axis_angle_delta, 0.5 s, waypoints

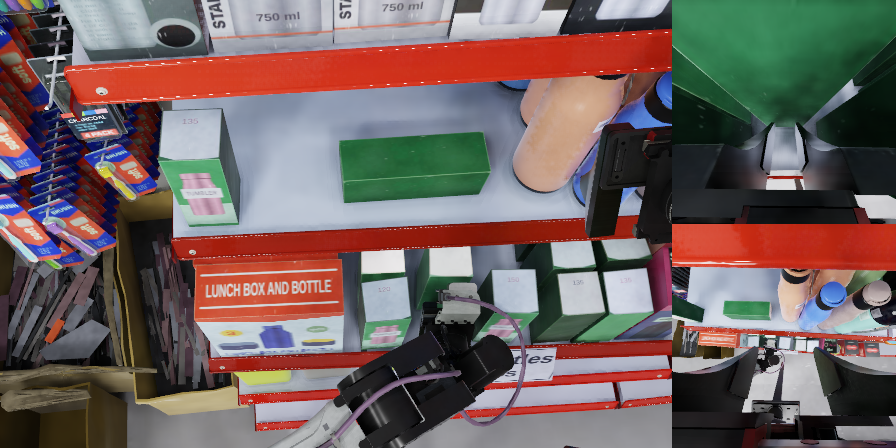R 274 -273 296, 83 1 -56, 0 -100 -1, 87. L 321 -175 -277, 92 -9 -37, -11 -99 -2, 31. Camera 18 32 884, 38 -4 -93, -11 -99 0

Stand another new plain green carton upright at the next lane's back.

right position: 0.0 0.0 0.0
left position: 1.0 0.1 -0.1; rotation: -0.96 -0.07 -0.28 0.3; gripper: 3.1
